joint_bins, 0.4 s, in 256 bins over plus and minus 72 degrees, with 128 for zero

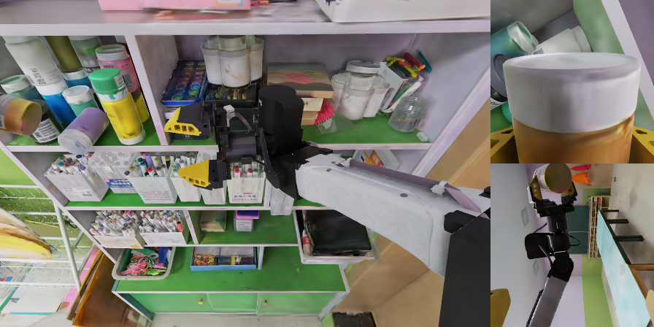R joints 28 111 85 24 -68 89, 368 125 366, -10 100 -1, -1 -1 -100, 94. L joints 37 83 61 30 24 -67, 410 461 430, 97 22 11, 0 -45 89, 63. Camera 72 8 617, 73 0 -69, 0 -100 -1

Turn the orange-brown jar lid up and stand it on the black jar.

128 128 128 128 128 128 255 130 133 133 129 128 134 136
